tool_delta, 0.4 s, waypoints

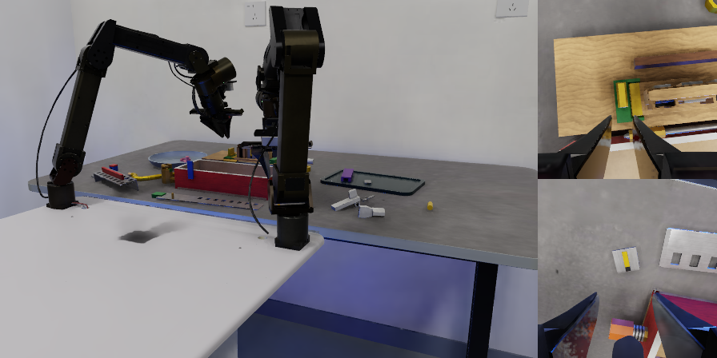R 20 290 1132, 6 100 7, -97 4 25, 44. L -133 235 1397, 25 89 39, 87 -2 -50, 17. Camera 371, 0 26 97, 100 1 0

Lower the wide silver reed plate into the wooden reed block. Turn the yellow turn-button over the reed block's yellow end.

R512499512496506484499 L505499498506504494498
